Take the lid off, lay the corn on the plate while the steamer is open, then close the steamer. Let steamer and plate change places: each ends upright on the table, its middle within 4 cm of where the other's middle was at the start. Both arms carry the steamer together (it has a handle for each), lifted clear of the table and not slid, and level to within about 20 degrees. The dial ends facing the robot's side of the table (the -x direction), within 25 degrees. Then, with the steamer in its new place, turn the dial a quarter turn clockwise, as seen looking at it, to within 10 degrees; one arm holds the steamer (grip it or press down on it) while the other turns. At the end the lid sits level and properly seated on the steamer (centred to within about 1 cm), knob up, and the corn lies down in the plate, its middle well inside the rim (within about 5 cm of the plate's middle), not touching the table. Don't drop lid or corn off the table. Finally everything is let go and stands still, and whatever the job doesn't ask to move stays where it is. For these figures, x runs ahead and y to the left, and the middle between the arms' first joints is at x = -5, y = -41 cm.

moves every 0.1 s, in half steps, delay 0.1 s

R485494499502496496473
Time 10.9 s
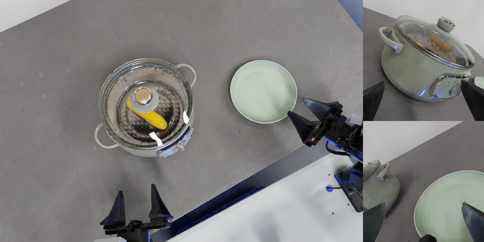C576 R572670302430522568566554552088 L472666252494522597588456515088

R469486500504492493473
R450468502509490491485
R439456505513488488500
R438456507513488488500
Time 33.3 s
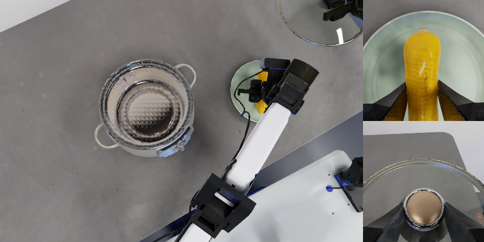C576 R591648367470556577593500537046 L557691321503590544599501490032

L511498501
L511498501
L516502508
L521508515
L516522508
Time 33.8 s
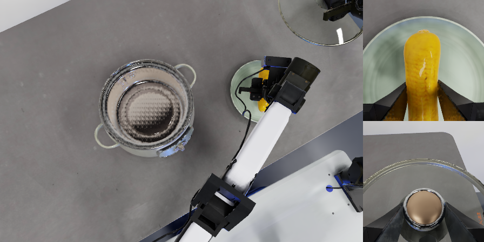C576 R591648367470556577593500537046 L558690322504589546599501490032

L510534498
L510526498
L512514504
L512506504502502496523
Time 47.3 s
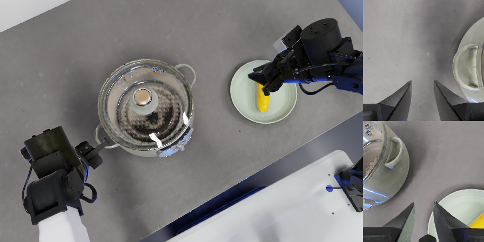C576 R543658318436573525566535566022 L441662268478593528577499563025

R589556495473512487500
R562546488477506488500
R559548485479506489500
R570552486476506490500
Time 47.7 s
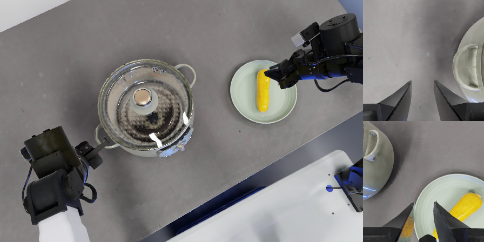C576 R553662321439575524571538559022 L441662268478593528577499563025

R586558489474510489500
R558546482478506491500
R555548480477504493500
R564550483474506494500
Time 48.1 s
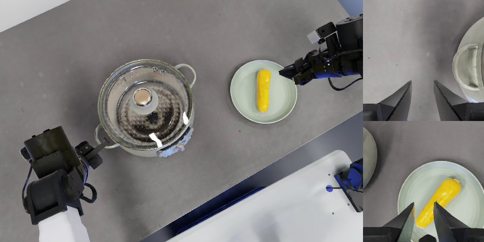C576 R564667324442578523575540553022 L441662268478593528577499563025

R580560484470510492500
R552546477477504493500
R550544476476504495500
R557548479475506496500
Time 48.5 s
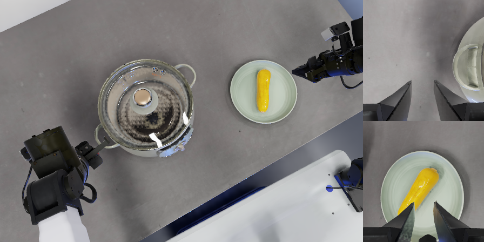C576 R575672326444580522578542546022 L441662268478593528577499563025

R564552478473508496500
R549542473475504496500
R527544473476504499500
R513546473476504499500
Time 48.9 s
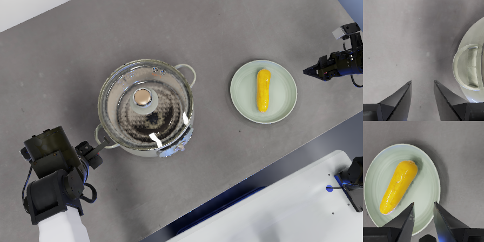C576 R585678328447582519581544539022 L441662268478593528577499563025

R507546472478504500500
R507540472479506498500
R505534471479506498500
R507532472479504498500
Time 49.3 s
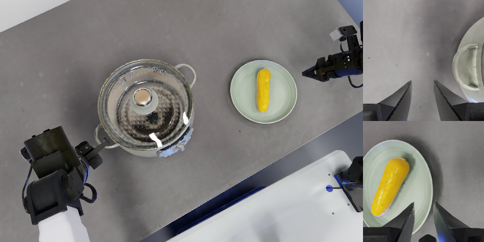C576 R585683329447583517582545535022 L441662268478593528577499563025

R507534472479504498500
R507534472480504499500
R507532472481506497500
R506526470481504497500
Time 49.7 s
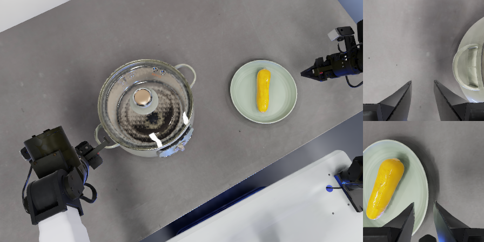C576 R586686330447583516583546533022 L441662268478593528577499563025

R505520467481502497500
R505518467483502498500
R505518467483502498500
R505518467483502498500
R504518466483502498500
R504518466483502498500
R504518466483500498500
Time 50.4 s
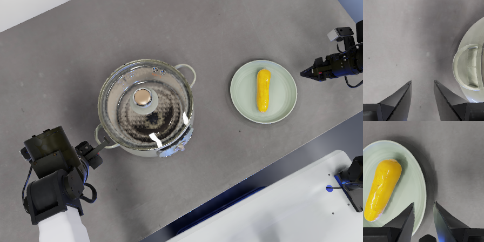C576 R586687330448584516583546532022 L441662268478593528577499563025

R505516467483500498500
R504516466483500498500
R504516464483500498500
R504518464483500498500
R504518464483500498500
R504516464483500498500
R504516466483500498500
R504518466483502498500
R504516466483502498500
R505516467483502498500
R504516466483500498500
R504516464483500498500
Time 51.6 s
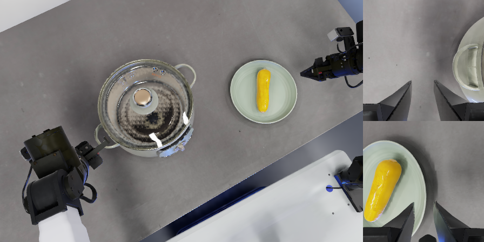C576 R586687330448584517583546532022 L441662268478593528577499563025

R504516464483500498500
R504518466483500498500
R504518466483500498500
R504516466483500498500
R504516466483500498500
R504516466483500498500
R499528462479500498500
R495540457474500498500
R486552462474502498500
R480558468477502497500
R481554475481502497500
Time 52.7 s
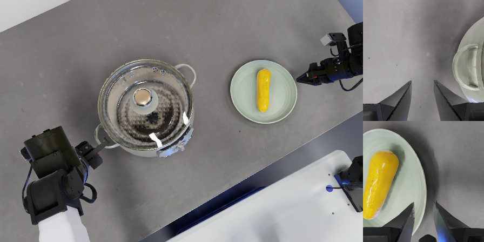C576 R584693327448585509583548528022 L441662268478593528577499563025

R483546480487502498500
R490532484490502497500
R496524482490502497500
R501518480490502497500
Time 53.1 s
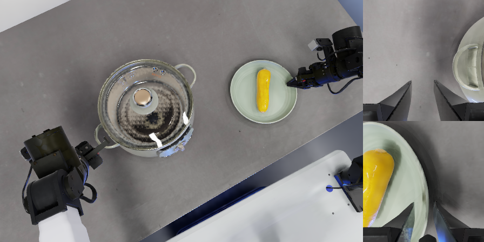C576 R580699327448585507583549527022 L441662268478593528577499563025

R503514477488502496500
R504512478488502496478
R504512478488502496478
R504512478488502496490
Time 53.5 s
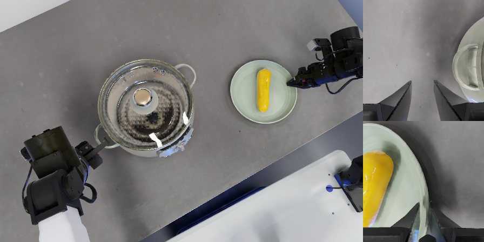C576 R580699327448585508583549526005 L441662268478593528577499563025

R504512478490500497500
R507512477490500497500
R506512479490500497500
R504504478490500497496
R505496476490500497496
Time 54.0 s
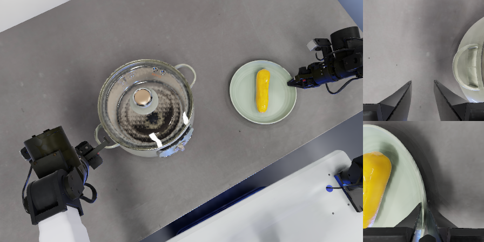C576 R580699327448585508583549526005 L441662268478593528577499563025

R505476476490500497496
R505460476488500496496
R503460477487500498496
R502470474487500500496
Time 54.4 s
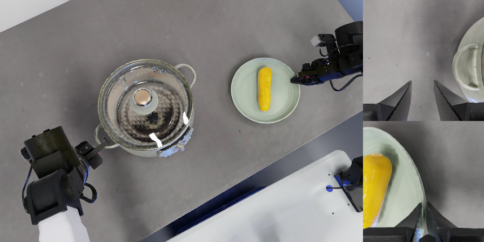C576 R580693328449586509584547526004 L441662268478593528577499563025

R501488471487500500496
R502500474488500501496
R501504476488498501496
R500506478490498502496
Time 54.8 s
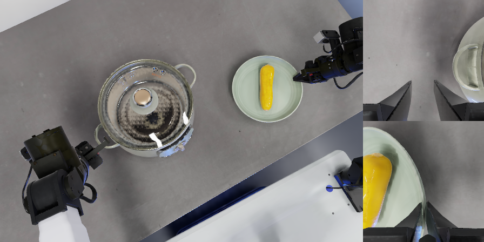C576 R580690327449586508584547526004 L441662268478593528577499563025

R500506478490500502496
R500506478490500502496
R500504478490500502496
R499504479490500502496
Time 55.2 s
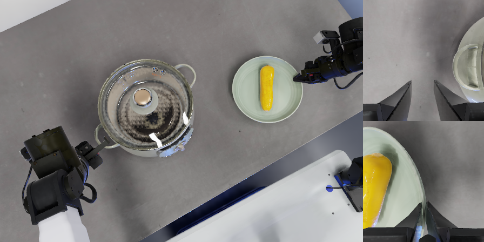C576 R581690327449586507584547526004 L441662268478593528577499563025

R499506479488500501496
R500506478488500501496
R500506478488500501496
R500506478488500501496
R500506478490500502496
R500506478490500502496
R500506478490500502496
R499504479490500502496
R499504479490500502496
R499502484490500502496
R499502484492500503496
R499502484493500501496
